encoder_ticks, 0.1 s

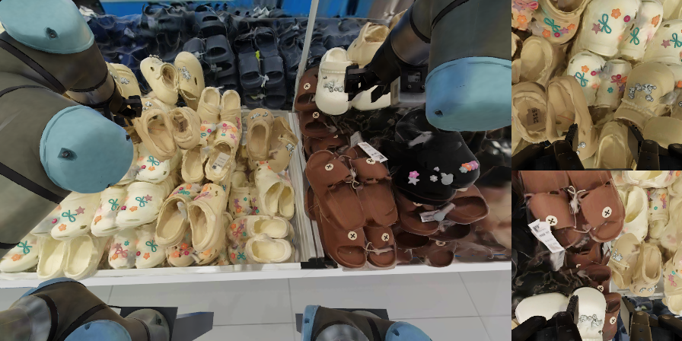R joints 80 -107 99 -108 -88 -7, 489 -244 1364, 43 -3 -90, 3 100 -2, 48. L joints 61 -108 107 -98 -63 -48, 467 341 1298, 34 34 -88, -41 89 19, 56. Camera 86 -4 1688, 53 0 -85, 1 -100 0
2963,832,3174,817,1047,1968,48,2747,814,3263,936,1330,1505,56

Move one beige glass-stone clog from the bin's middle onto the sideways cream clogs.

2819,737,3226,864,1118,1836,48,2739,989,3159,1020,1376,1312,56
